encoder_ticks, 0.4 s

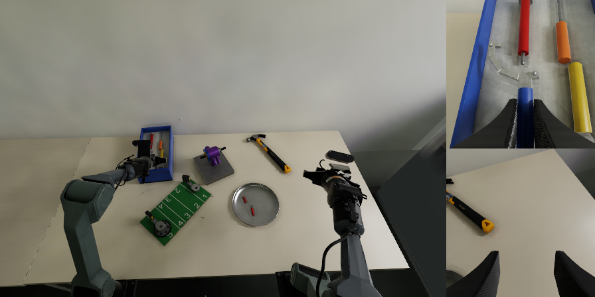R joints -20 60 -45 0 31 0, 288 -420 265, 71 -28 -65, -37 -93 -1, 47. L joints -12 120 -70 88 18 -96, 519 261 95, 72 16 -67, 11 -99 -11, 13. Camera -111 -55 895, 64 -2 -77, -4 -100 0
1818,2736,1539,2043,2395,2054,47,1914,3412,1252,3048,2251,957,13

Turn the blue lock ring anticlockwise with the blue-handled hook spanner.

1818,2736,1539,2043,2395,2054,47,1913,3421,1272,3089,2249,928,0
